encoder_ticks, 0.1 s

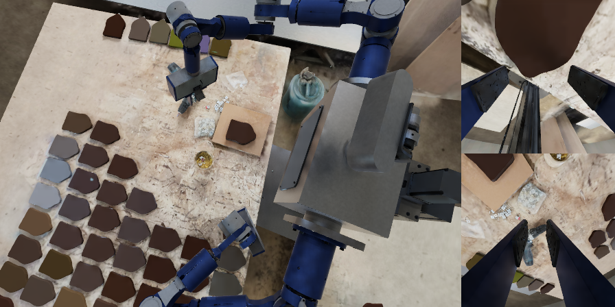R joints -22 88 46 -72 49 112 -96, 467 -105 211, 10 11 -99, 57 81 14, 24. L joints 7 63 28 -140 117 -70 15, 103 244 25, -7 -7 -99, 73 -68 0, 86. Camera 210 184 1001, 7 -19 -98, -93 -37 0
1800,3048,2568,1233,2610,3323,958,24,2128,2767,2367,456,3378,1255,2218,86

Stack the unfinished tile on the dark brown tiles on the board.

1796,3051,2568,1231,2612,3322,959,24,2138,2751,2382,464,3396,1261,2235,86
